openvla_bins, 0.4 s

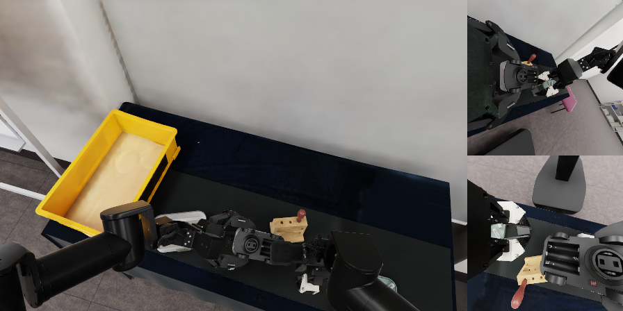R 193 354 970, -7 49 87, 8 -86 50, 30. L 50 234 876, 84 25 49, -23 97 -10, 76. Camera 1058, 0 -53 -84

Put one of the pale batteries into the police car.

146 115 136 141 147 198 88 128 128 128 128 128 128 110
